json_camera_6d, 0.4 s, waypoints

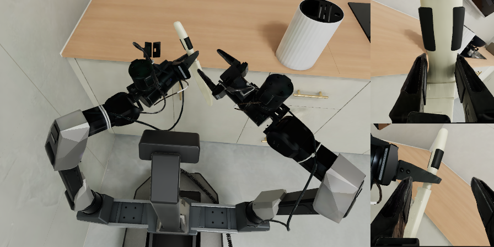R 66 -154 552, -63 -72 28, 72 -68 -15, 65. L 19 -200 626, 67 -69 28, 56 23 -80, 29. Camera 797, 2 -53 -85
{"right": {"position": [0.066, -0.154, 0.552], "rotation": [-0.299, -0.107, -0.948, 0.715, -0.683, -0.148], "gripper": 0.065}, "left": {"position": [0.019, -0.200, 0.626], "rotation": [-0.483, -0.691, -0.537, 0.561, 0.227, -0.796], "gripper": 0.029}}

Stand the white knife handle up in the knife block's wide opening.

{"right": {"position": [0.057, -0.170, 0.563], "rotation": [-0.051, -0.249, -0.967, 0.759, -0.639, 0.125], "gripper": 0.064}, "left": {"position": [0.016, -0.202, 0.628], "rotation": [-0.304, -0.589, -0.749, 0.649, 0.448, -0.616], "gripper": 0.000}}
